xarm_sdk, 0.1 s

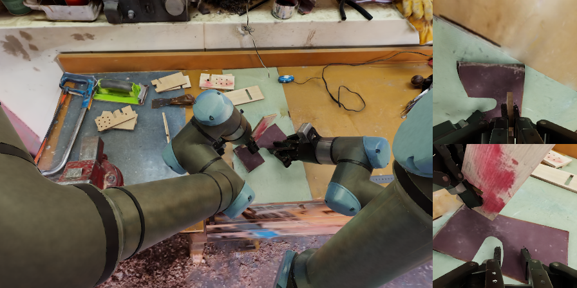R 479 -227 15, 46 54 -71, 77 -64 0, 28. L 486 -138 57, 23 -41 -88, 87 49 0, 7. Camera 100 4 742, 48 -5 -87, -6 -100 2
right.set_servo_cartesian([479.4, -226.6, 15.1, 179.7, -45.1, 50.2])
right.set_gripper_position(270)
left.set_servo_cartesian([485.9, -137.7, 56.7, -179.9, 28.1, 119.7])
left.set_gripper_position(69)

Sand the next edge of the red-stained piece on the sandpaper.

right.set_servo_cartesian([479.2, -226.6, 15.0, 179.8, -45.1, 50.2])
right.set_gripper_position(274)
left.set_servo_cartesian([489.9, -144.0, 67.7, -180.3, 13.7, 119.5])
left.set_gripper_position(0)
